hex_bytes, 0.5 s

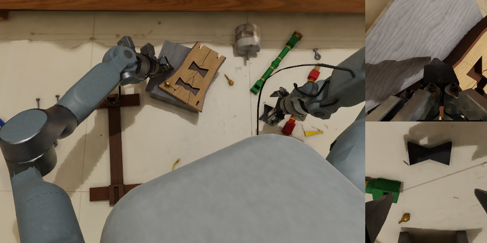R 304 1125 297, -29 94 16, -38 4 -92, 94. L -37 1088 436, 48 83 28, 77 -55 33, 0. Camera 1203, 0 98 22, 100 0 0

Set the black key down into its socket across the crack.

8FF7E17F27D288F88211D800800800800800800FFF
